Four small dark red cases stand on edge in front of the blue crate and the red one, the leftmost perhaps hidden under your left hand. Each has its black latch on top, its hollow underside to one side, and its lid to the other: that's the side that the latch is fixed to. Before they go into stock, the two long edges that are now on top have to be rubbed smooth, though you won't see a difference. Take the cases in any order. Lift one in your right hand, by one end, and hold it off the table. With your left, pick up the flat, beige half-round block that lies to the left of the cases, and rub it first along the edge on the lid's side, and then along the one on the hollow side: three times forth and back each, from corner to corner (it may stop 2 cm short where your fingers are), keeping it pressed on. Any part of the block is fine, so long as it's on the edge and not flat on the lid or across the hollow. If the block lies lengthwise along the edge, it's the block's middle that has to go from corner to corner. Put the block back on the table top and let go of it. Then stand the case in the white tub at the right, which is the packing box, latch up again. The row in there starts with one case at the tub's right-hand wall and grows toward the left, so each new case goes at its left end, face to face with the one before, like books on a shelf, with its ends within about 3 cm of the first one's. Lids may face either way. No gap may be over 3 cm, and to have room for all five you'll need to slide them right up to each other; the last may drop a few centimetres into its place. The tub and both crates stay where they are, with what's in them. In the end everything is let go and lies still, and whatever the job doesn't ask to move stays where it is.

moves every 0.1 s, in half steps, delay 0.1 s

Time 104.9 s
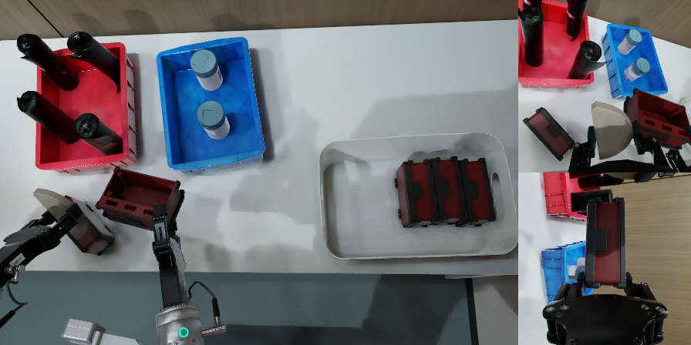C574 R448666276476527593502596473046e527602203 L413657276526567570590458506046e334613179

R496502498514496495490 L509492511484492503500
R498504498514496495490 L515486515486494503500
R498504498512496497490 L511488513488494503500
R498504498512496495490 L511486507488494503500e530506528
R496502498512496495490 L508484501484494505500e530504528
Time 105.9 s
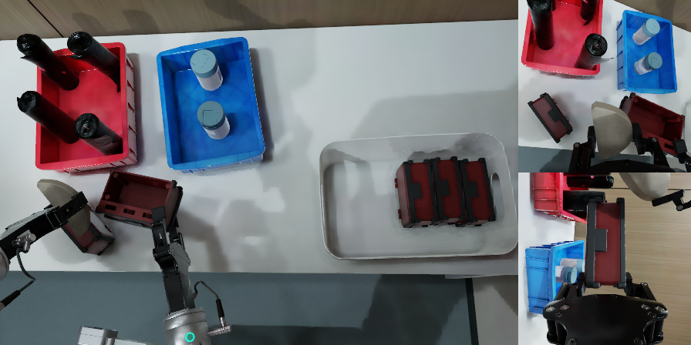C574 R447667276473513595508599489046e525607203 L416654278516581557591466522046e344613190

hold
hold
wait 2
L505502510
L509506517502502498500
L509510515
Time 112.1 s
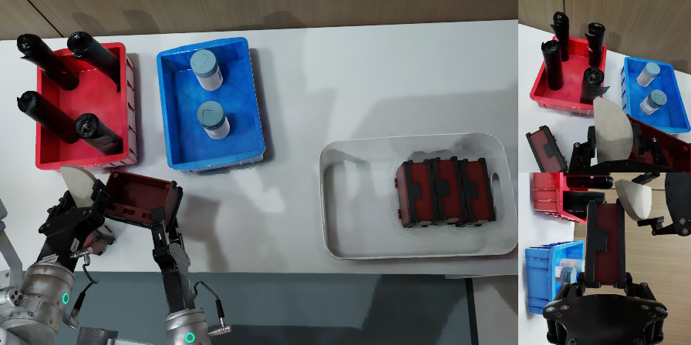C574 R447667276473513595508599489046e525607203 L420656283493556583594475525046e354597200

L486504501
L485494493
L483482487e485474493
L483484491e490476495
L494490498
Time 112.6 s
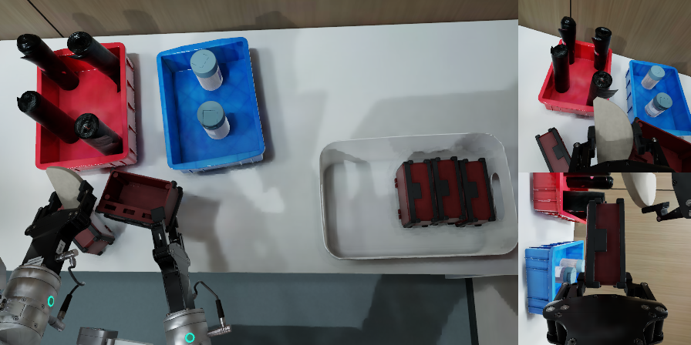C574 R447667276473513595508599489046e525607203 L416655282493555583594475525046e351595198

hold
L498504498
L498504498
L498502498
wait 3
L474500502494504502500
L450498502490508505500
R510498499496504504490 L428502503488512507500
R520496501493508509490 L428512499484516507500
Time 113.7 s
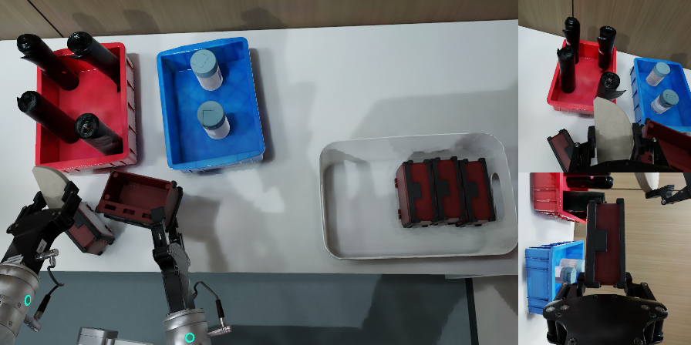C574 R447667276473513595508599489046e525607203 L410655282495558581595479521046e345593195

R522498502491508511490 L434514499486512507500
R530498502489512515490 L438522498486512507500
R540496501485518517490 L440536496482516507500
R536498499487514515490 L446532496484512507500e474510470
R534496500487514517490 L448532496486512507500e478512474
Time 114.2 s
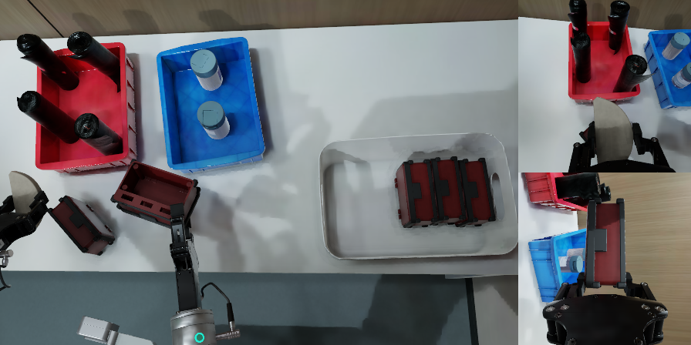C574 R454665277481519596494598480046e531608201 L395661281502570572599488509046e335590185

R540498499485518519490 L447542494484518507500
R534496500487514517490 L448536496486514507500
R534498500487514517490 L448536498484512507500
R540496499485516519490 L448540496482516507500
R534496500487514517490 L448536498486512507500
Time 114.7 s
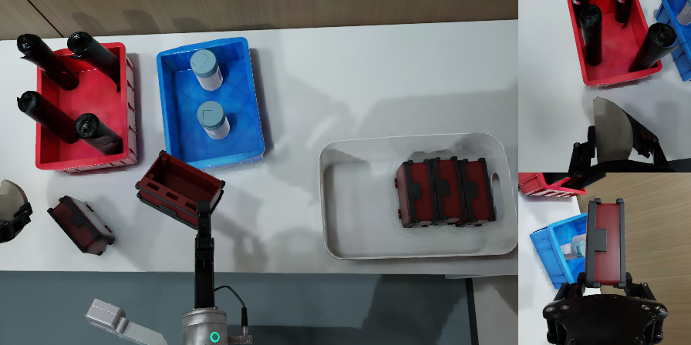C574 R463664277490528596476592471046e538608197 L384671279508579560600494495046e332591181

R534496500487514515490 L454540497488512507500
R536498499487514517490 L456552495486514507500
R536498501487514517490 L453558493484512507500
R536500499485516517490 L466562494488510505500
R538498499485516517490 L476568498492508505500e511530513
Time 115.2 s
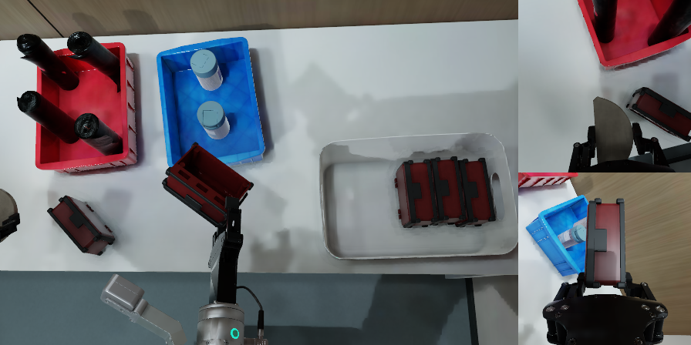C574 R472662277498538593458584465046e544608193 L372683278510586550599498484046e332593181

R538496499487514517490 L482572495492506505500e513534513
R538496499487514517490 L492574495494502500500
R538496499487516517490 L500574498
R536498501487516517490 L502572496
R544496501485518521490 L502570496
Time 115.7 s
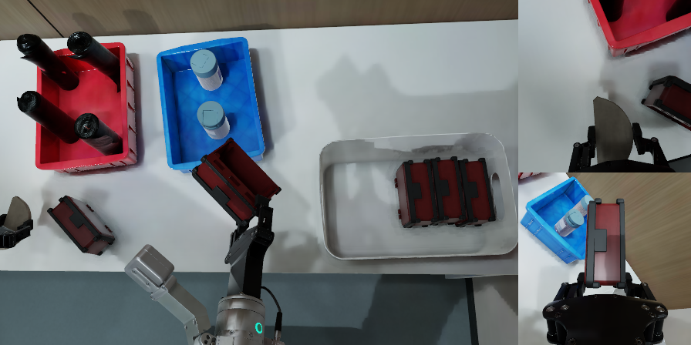C574 R482661277504548587441572463046e550607189 L369700278510588546598499481046e335600185

R554496500482520525490 L502568498
R560494502482522525490e530504470 L502552496
R560492504482522525490e528504472 L502536496
R562498502480524526490 L500516500
R566496501482524525490 L502508500
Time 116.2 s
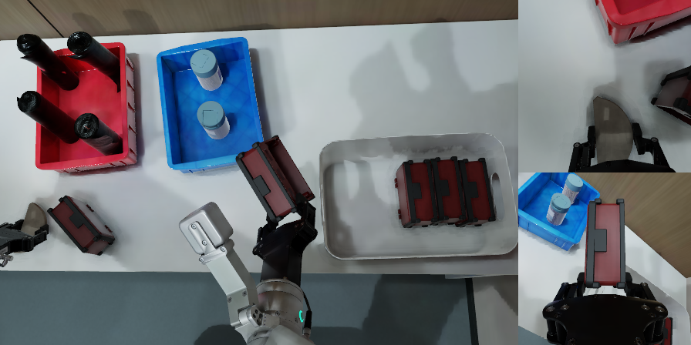C574 R495660277506563577421550465046e556607183 L369712277510588546598499481046e339606188

R566496503482522525490
R569496505482522525490
R573496505482524523490
R576500502482524523490
R548500505489514515490
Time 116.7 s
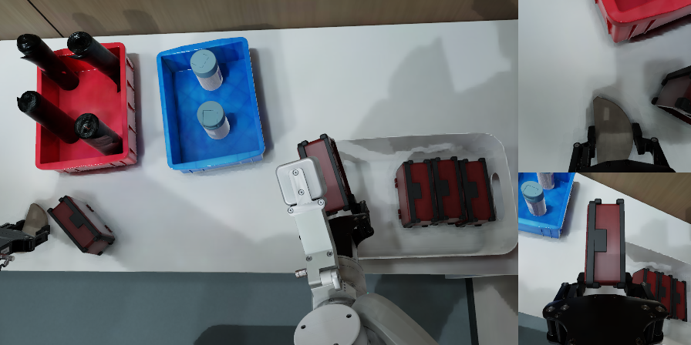C574 R511659277504577564406525476046e562604177 L369713278510588546598499481046e339606188

R550502504491514515490
R558506500485516521490
R558502502489516515490
R544512503491512511490
R536524499489510513490
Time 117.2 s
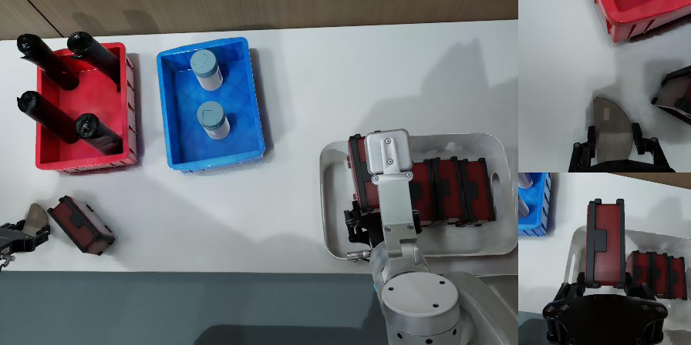C574 R524660278501583556401509487046e564603173 L369713278510588546598499481046e339606188

R540526499491510513490
R534524498493508509490
R520516499494506504490
R506518498
R500522498
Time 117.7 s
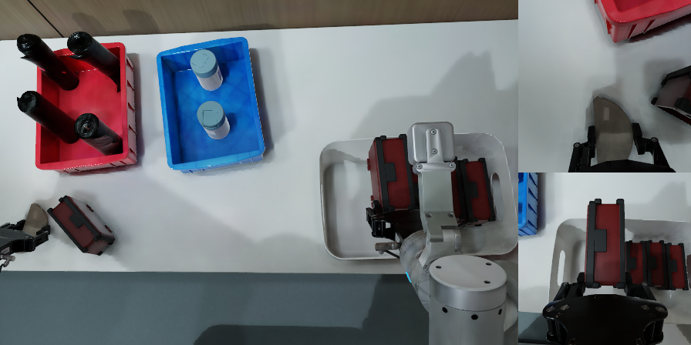C574 R531664279498586551400502494046e565603173 L369713278510588546598499481046e339606188

R500522498
R500522496
R500522496
R502522496e500494502
R502522496e500492502
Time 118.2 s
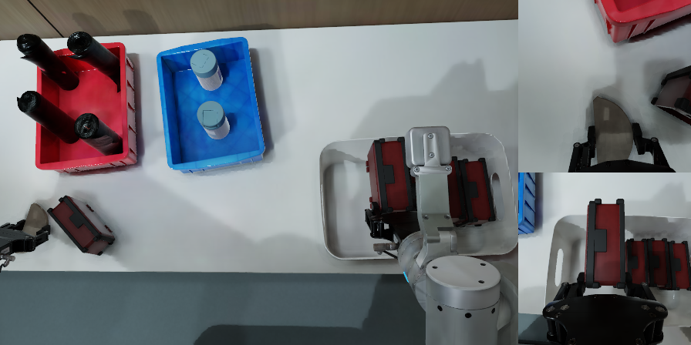C574 R531669279498586551400501494046e565604173 L369713278510588546598499481046e339606188

R502512498
R502506498 L500500500500500500514
L500500500500500500514
L500500500500500500511
hold
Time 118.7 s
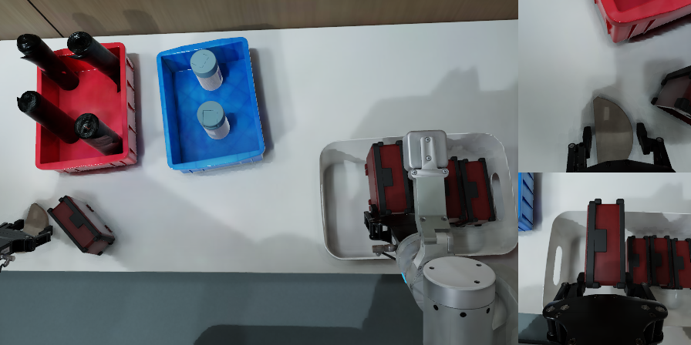C574 R531671278498586550400501493046e565604173 L369713278510588546598499481057e339606188

hold
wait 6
R500522500 L500480498498500502500
R500544500 L500462498494500502500
R500568496 L500464504486500503500
R498576496 L498476506480500503500
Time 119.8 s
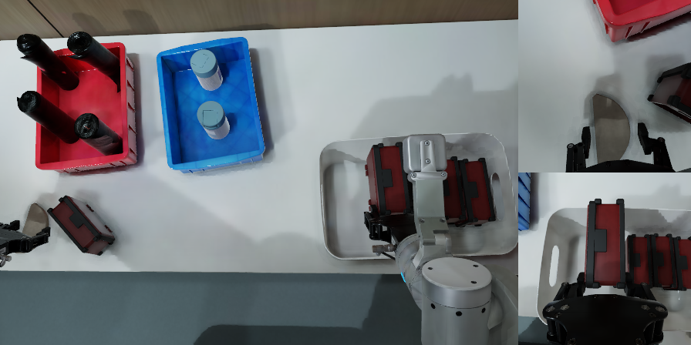C574 R532676279498586551400501494046e564605173 L369709277509590542598500480059e339604189

R498566496 L503486508482500503500
R498566494 L502492506480500505500
R498572496500500500490 L502496502476500506500
R498562494 L502496506482500503500
R498552494 L500500506480498503500
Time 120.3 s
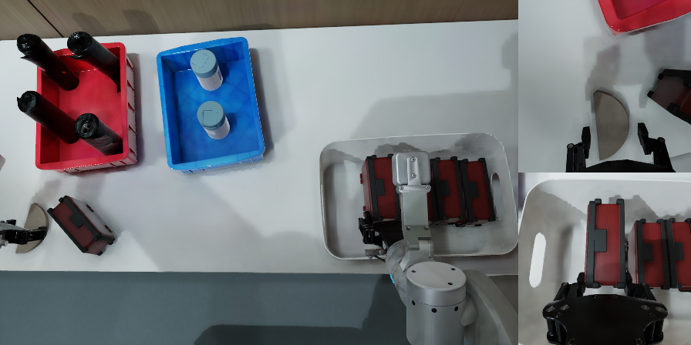C574 R531694278498586551400501494046e562610175 L369707277505597523598499480059e349603196

R498550498 L500506500474498506500
R498544494 L502516504480500505500
R498532496e494522498 L502524504486500505500
R498516498500500500514e496516496 L498518498492500505500
R496508496500500500509 L502506498
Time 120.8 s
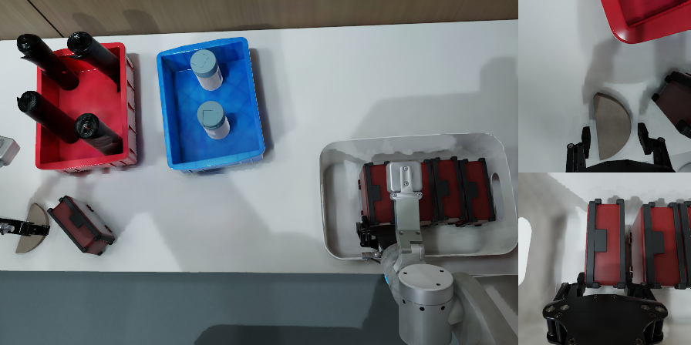C574 R532701279498586551400501494046e560614176 L369710277502600508598500481059e361607203

R498502498500500500507
hold
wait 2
R498494506499502490506
R497488514498504478506
R488482531498500472512
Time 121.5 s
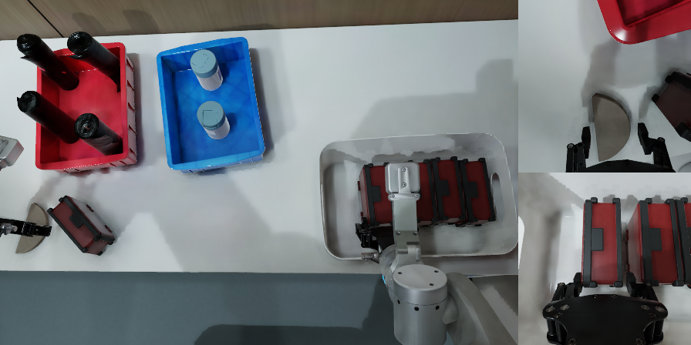C574 R533701279504586550400507496056e558615177 L369710277501600507598500481059e362607203

R491482539498498468509
R499484544498500466511
R499488546498500468507 Le508490505
R507492540496500478505 Le511488507
R514494531495502486500 L498498504
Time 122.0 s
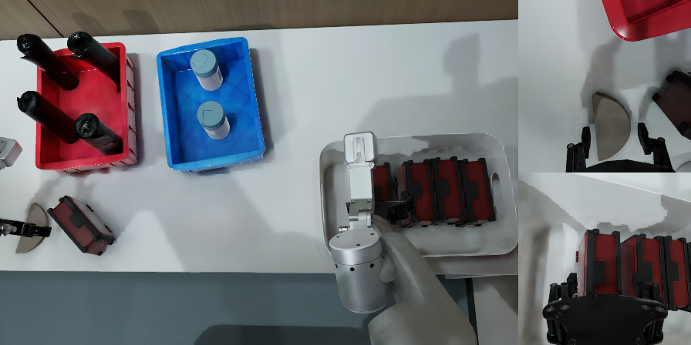C574 R532698288527583548406533495069e547616188 L369710277501600507598500481059e363606203

R527496518497502492500
R527496510
R530498504
R526498502
R514498501
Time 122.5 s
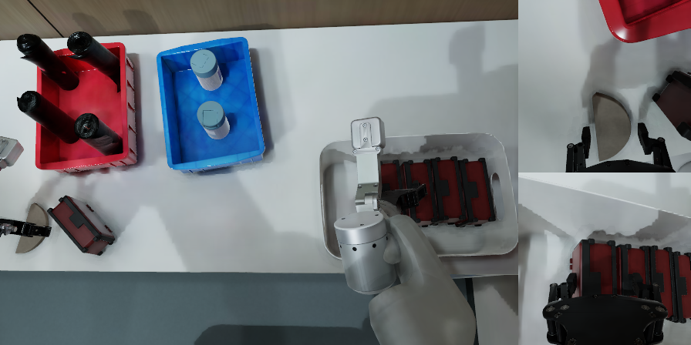C574 R538698292531583547407537496069e544615191 L369710277501600507598500481059e363606204

R510498501
R496474498500498500500
R483450493
R478430496500490506500
R479426493499480512500
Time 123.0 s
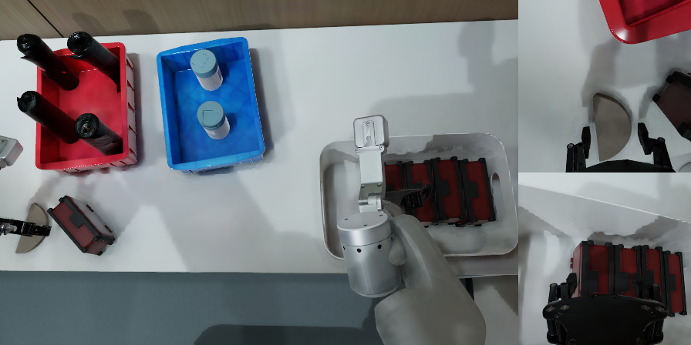C574 R537692290530583546407537494069e547612190 L369710277501600507598500481059e364606204

R491422493501478510500
R481424491501478510500
R469430488499478512500
R469434488499478510500
R455456487499482508500
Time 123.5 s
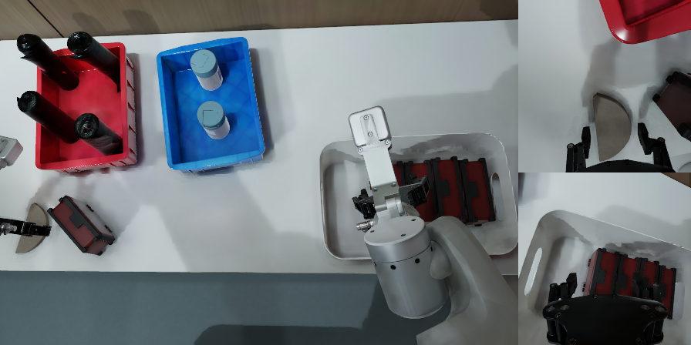C574 R531674287511586549407526475069e556604184 L369710277501600507598500481059e364606204

R437476487498486506500
R425486483498486506500
R453488493500492504500
R455496493500494504500
R441500488500492504500e491486513
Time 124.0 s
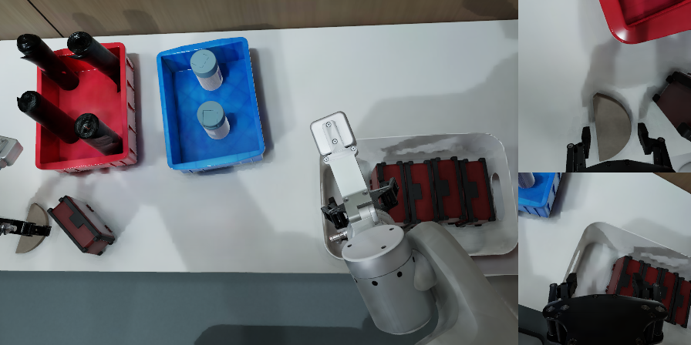C574 R518669284501587549409521465069e556601184 L369710277501600507598500481059e364606204

R421504486498490504500e485486517
R453500493500494500500
R451502491500492502500
R441506488500492504500
R423508484498490504500
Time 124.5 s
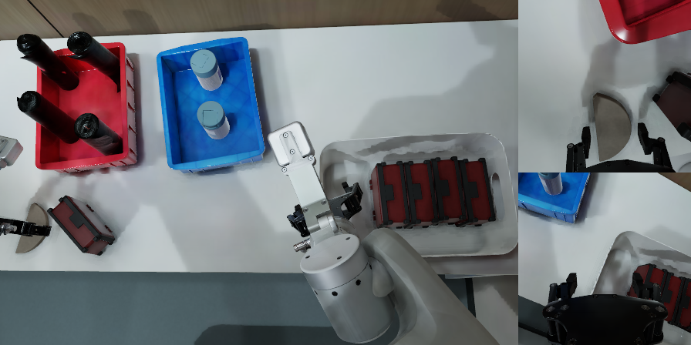C574 R504670282496587549410518460069e554600187 L369710277501600507598500481059e364606204

R449504490498494502500e485490515
R449502492500494502500e485488515
R441502490500492502500
R423506484498490504500
R453504489500494502500
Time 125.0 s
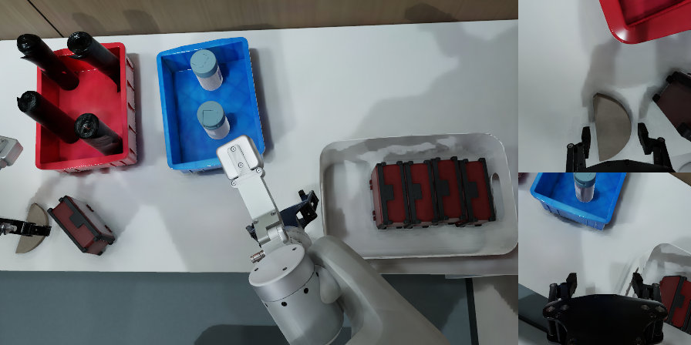C574 R489671279490587548413515454069e549600191 L369710277501600507598500481059e364606204

R451504490500494504500
R439504488500494504500
R421506484498490504500
R449504490498492502500
R453504491500494504500
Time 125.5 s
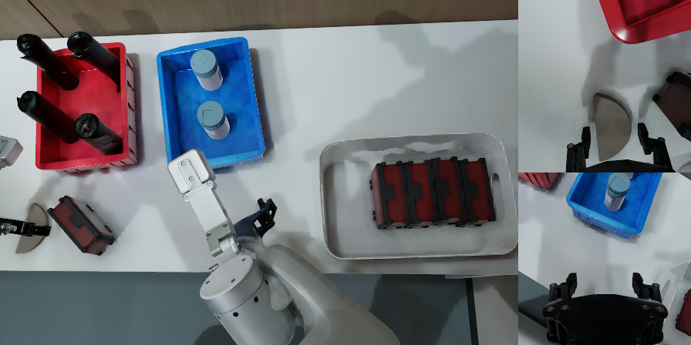C574 R474672276485587546415513449069e544601195 L369710277501600507598500481059e364606204

R441506488500494504500
R422506482498490504500e465500521
R449504490498494502500e475494514
R455502493500494502500
R441504490500494504500
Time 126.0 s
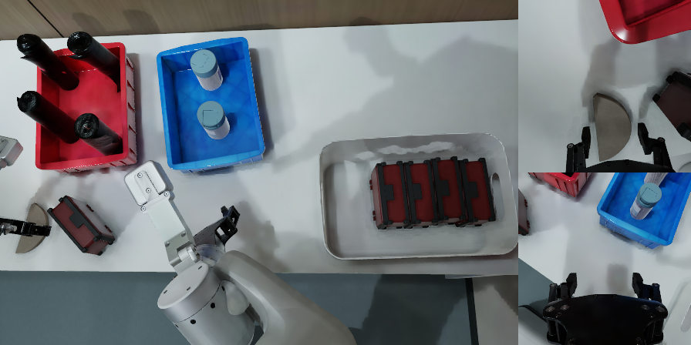C574 R461673273480587545418509444069e538602198 L369710277501600507598500481059e364606204

R425506483498492504500
R453506489498494502500
R453502491500494502500
R441504490500494504500
R423506484498490506500
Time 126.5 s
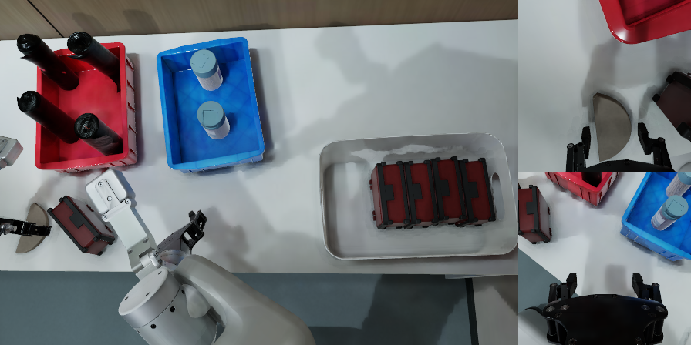C574 R447674271475587543421507440069e531603201 L369710277501600507598500481059e364606204

R453504489498494504500
R453504491500494502500
R439504490500494502500
R422506482498490504500
R451504490498494504500
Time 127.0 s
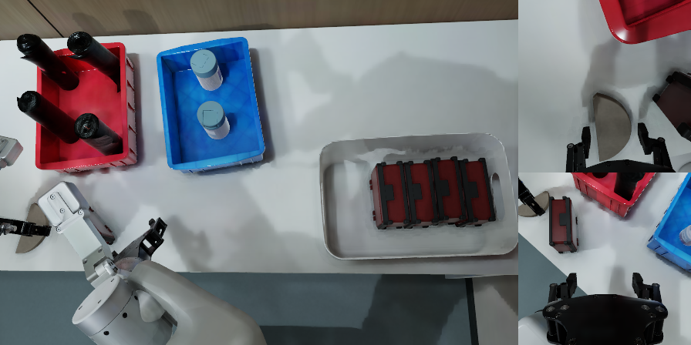C574 R432675268469586541425504434069e521605204 L369710277501600507598500481059e364606204

R453508493500496504500e470518502
R441514492500494504500
R424520481498490504500
R455510491
R468526496498498500496
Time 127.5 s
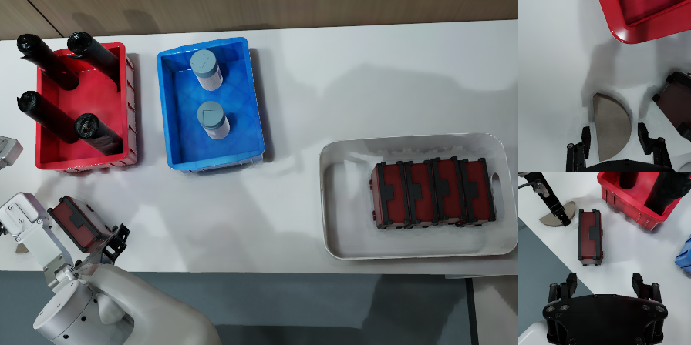C574 R417678265464585539428501430069e512608205 L369710277501600507598500481059e364606204

R472540502498498502500
R468544494
R478536498
R482524497
R490522499
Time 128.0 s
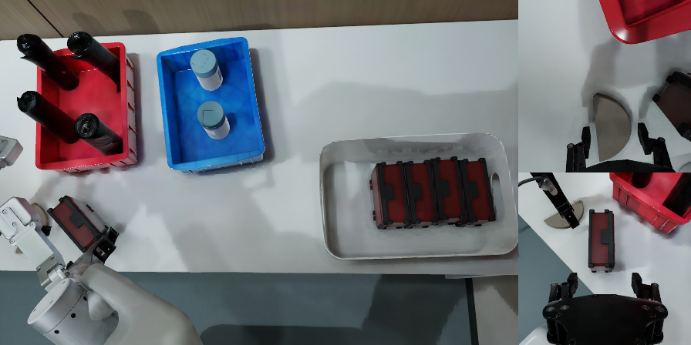C574 R410686265463585537429500429068e504612205 L369710277501600507598500481059e364606204

R494520500e492520495
R496520500500498500500e494520494
R494518498
R494516500
R494516500
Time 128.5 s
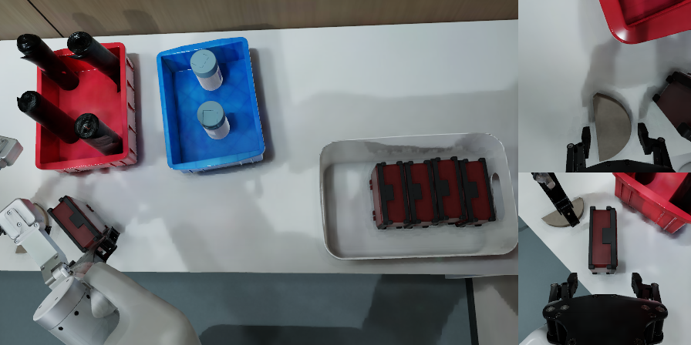C574 R409690266462585537430500429068e503615204 L369710277501600507598500481059e364606204

R496516498
R498510498
R498504498
hold
hold
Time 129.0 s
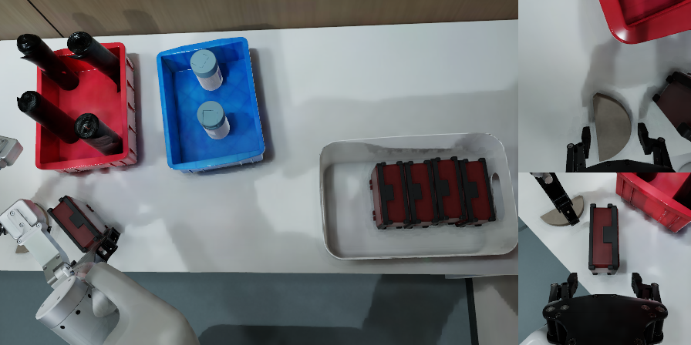C574 R409692266462585537430500429068e500616204 L369710277501600507598500481059e364606204

R492518507
R485536513
R481546515
R481546517
R485538515
R491530511
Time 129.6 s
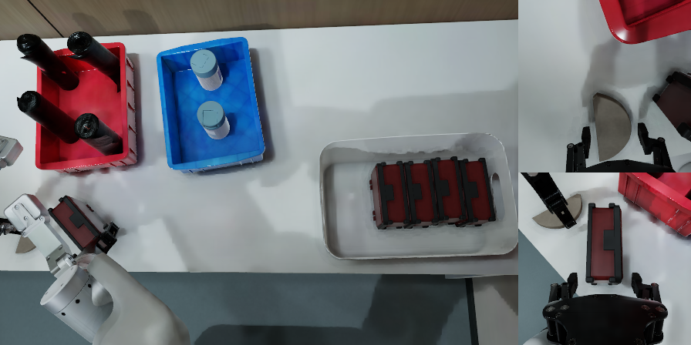C574 R405700270462585537430500429068e493618202 L369710277501600507598500481059e364606204

R496516504500500498460
R498506500500500498460
R500502500500500500460
R500502500500500500460
R500502500500498500460
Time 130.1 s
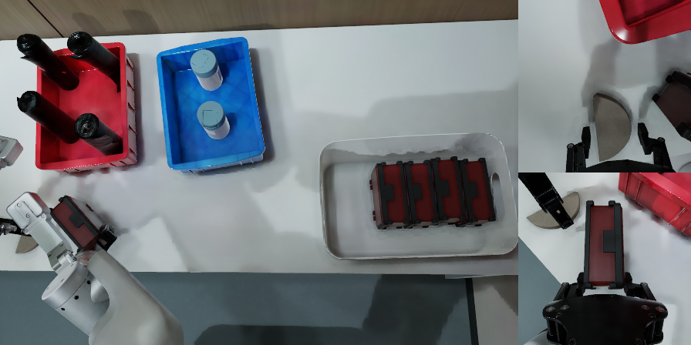C574 R404703271462585537430500429046e489619201 L369710277501600507598500481059e364606204

R500500498500498500460
R502480498
R502458500
R498426506e527484510
R496406504e527482510
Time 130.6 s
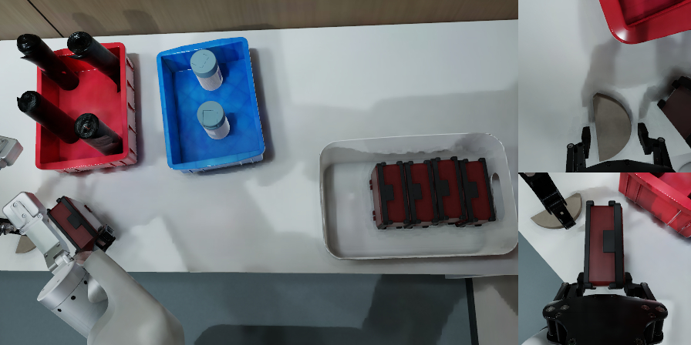C574 R405698270463585537430500428046e491617202 L369710277501600507598500481059e364606204

R494406502
R494410504
R496446504
R496478504
hold
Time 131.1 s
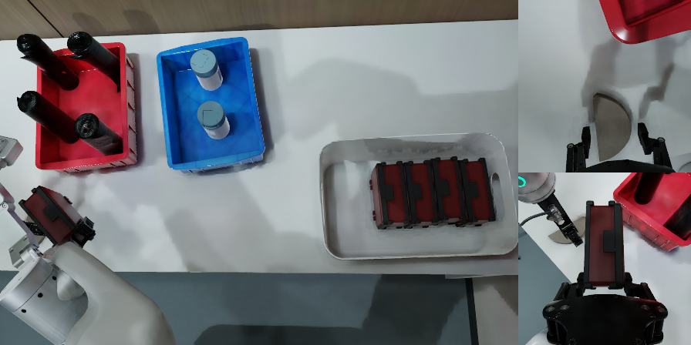C574 R404681271462585537430500428046e495613204 L369710277501600507598500481059e363606204

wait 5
L500510500506500498500
L500520500512500497500
L498520494510500497500
L497516492508500497500
L498508496504500498495
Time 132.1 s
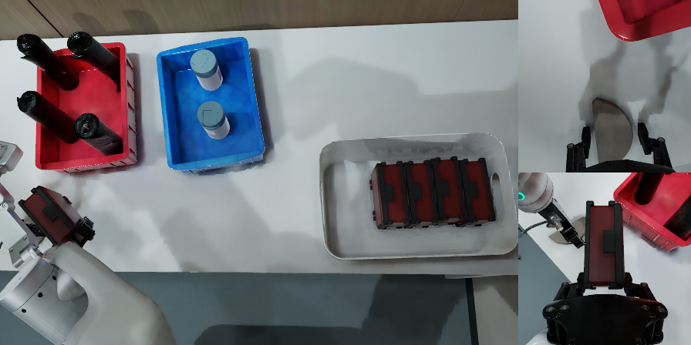C574 R404681271462585537430500428046e495613204 L369713278502599514598500480059e359605202

L498504496500498500495
L498502498500500500492
L502502498500500500492
L500502498500500500492
L500502498500500500492
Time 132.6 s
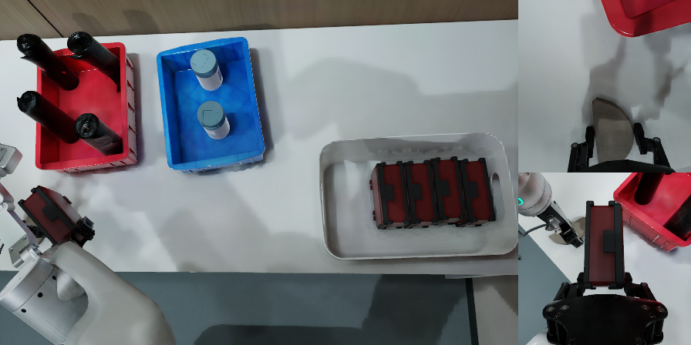C574 R404681271462585537430500428046e495613204 L369714277503599516598500481049e358605201

L498502498500500500492
L500500500500500500492
L500500500500500500495
L500500500500500500495
R508494501508498495490 L500486498500500500506
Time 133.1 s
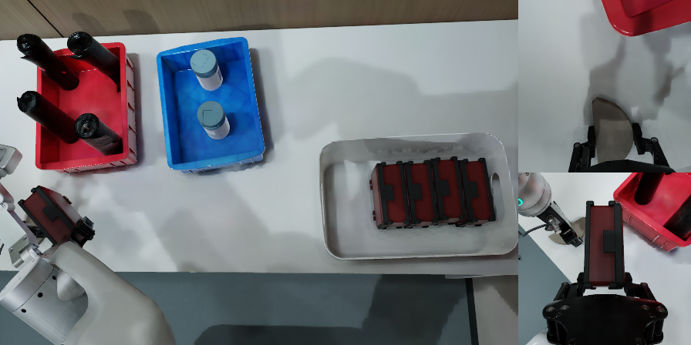C574 R404681271462585537430500428046e496613204 L369714277503599516598500481045e357605201

R518490503515494491490 L500470498
R526488502523490486490 L500446504506496498500
R532488502527490484490 L500432506510492495500
R532488502527488484490 L500422506516490493500
R532488502527488484490 L500420506519488491500
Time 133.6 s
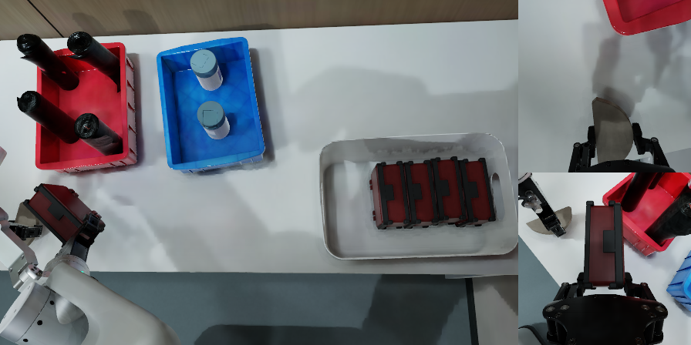C574 R410678272468581549436520426046e502611205 L369704277504598520599500484045e350599198

R520494501517492489490 L500448504512492493500
R520494499517492489490 L502450504512492493500
R530490502525490484490 L510438501518488493500
R536490501529488482490 L516428503521486490500
R534490502529488482490 L524434500519486491500
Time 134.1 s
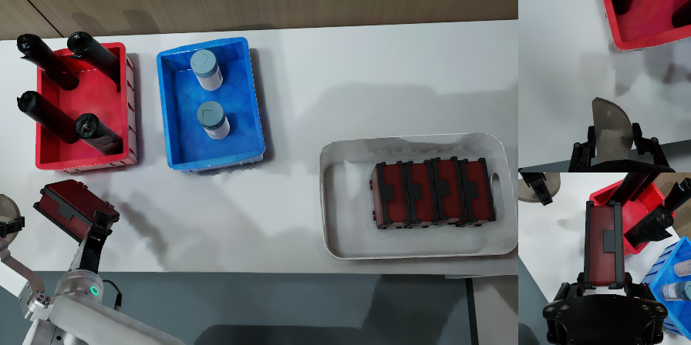C574 R417675273473573563447543427046e508609205 L370689277507594534600495494045e339592189

R534492502529488482490 L530440500519486491500
R536492501529488482490 L536444501519486491500
R536494501529486482490 L542450499519486491500e476512472
R536492501529486482490 L546452499519488491500e480518475
R536494501529488482490 L548462495519488489500
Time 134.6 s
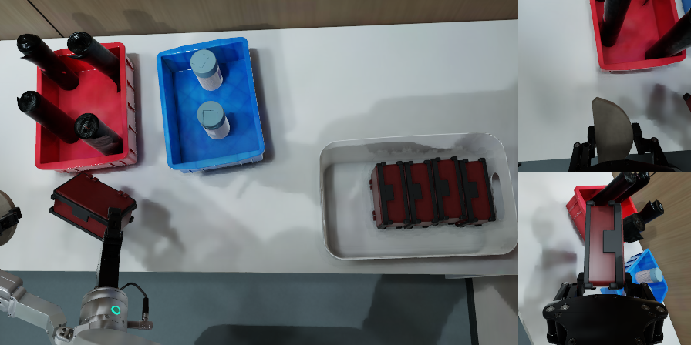C574 R427671274475556579465571439046e516606205 L380674278508584553599487506045e332590181

R534494500529488482490e524502494 L548462495519486489500
R536496499529488482490 L550462494517486491500
R538502499527490482490 L550462496517488491500
R536502499527488482490 L552462496519488491500e502520502
R534496502529488482490 L552462496519488491500e504524506
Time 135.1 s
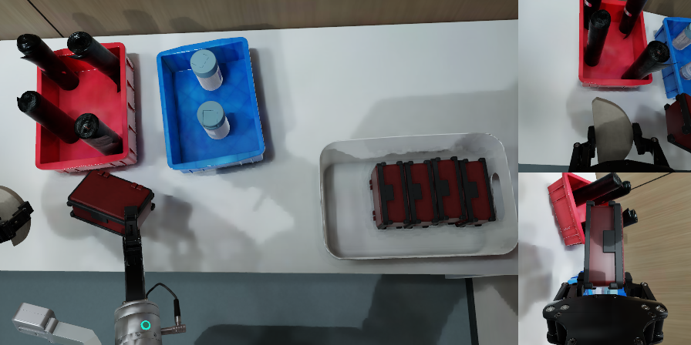C574 R435669275473537589484589458046e521605204 L391663278506573568596476516045e331593180

R538498501529488482490 L558466494517488491500
R536500499529488482490 L560464496517488491500
R534500502525490484490 L566470497516492493500
R526502500519492487490 L562480500512494495500
R520500501513494491490 L552486500508496495500
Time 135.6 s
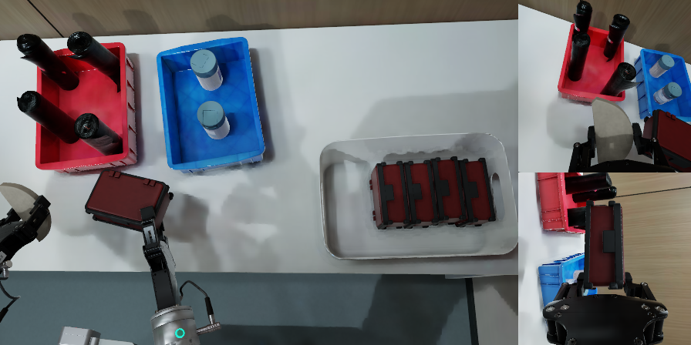C574 R443667276469520593499598479046e525604203 L402656277503562578592468522045e334596184

R516500501512496493490 L544492503e524520522
R514500501510496493490e514512493 L536498503502500500500e522520520
R510502501508498493490e516516493 L532504504502500498500
R512506501506500496490 L526500504
R506504498 L516498503
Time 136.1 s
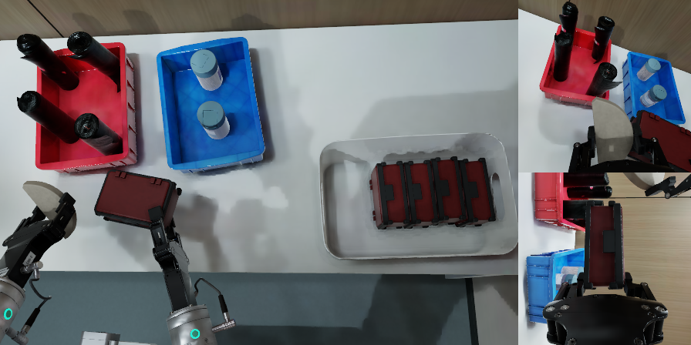C574 R446666276467513593506599488046e527605202 L412655278503560580591465522045e340599190

R506504498 L514500503
R502504498 L514500503
R500504498 L516500503
R500504498 L516500505
Re510512495 L512500503
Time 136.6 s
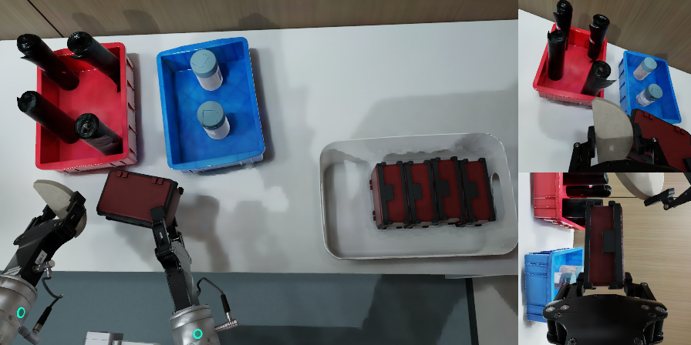C574 R447667276467512593507599489046e527606202 L415655278503559580591465522045e342600192

Re510510495 L508500501
R504502500
hold
hold
hold
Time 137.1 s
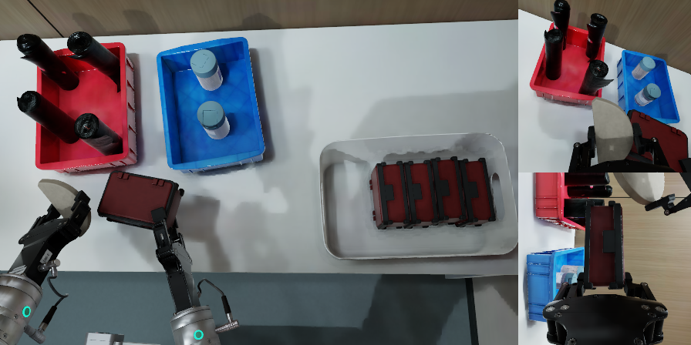C574 R447667276467513593507599489046e528607202 L416655278503559580591465522045e343600193

hold
hold
hold
hold
L505504508
L509508513498498500500
